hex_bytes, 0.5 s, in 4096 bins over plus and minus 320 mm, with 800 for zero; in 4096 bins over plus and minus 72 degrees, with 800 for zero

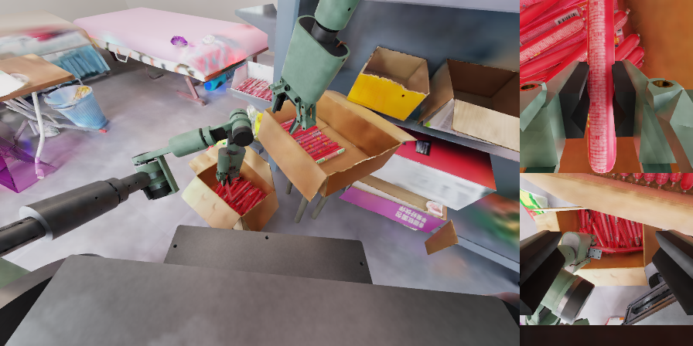R 62 265 379, -17 95 27, 57 32 -76, 60. L -147 632 446, -26 97 -2, -87 -24 -44, 13. Base. Head 5 52. Camera 876, 0 79 62, 100 0 0

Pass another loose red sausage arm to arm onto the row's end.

5C16F38BF9CB75373B3BD87B7DE5009969D1BA5FFF800800800800800
